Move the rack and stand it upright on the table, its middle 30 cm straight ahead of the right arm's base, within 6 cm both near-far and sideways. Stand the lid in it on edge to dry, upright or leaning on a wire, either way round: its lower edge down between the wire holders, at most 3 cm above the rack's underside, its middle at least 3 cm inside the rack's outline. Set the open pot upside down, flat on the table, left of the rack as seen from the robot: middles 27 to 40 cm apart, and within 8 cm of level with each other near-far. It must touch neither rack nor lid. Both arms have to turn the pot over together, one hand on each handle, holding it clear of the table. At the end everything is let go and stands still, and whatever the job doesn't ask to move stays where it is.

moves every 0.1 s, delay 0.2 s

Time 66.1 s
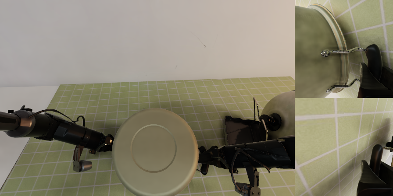C549 R537615285429568515430429493017 L473620296574568499435571526018

R507512492482513503490 L509496511494493495490
R506511492484512503490 L508495511495493495490
R506509493486511502490 L507494510496494495490
R505508493488510502490 L506495510497494495490
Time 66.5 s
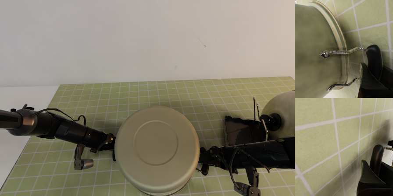C549 R537617285429569514431428501018 L474620297574567497435573522018

R505508494488509502490 L506495510498495495490
R505507494489508502490 L505494509498495495490
R505507495489508502490 L505494509498495496490
R504506495490508501490 L505494509499495496490
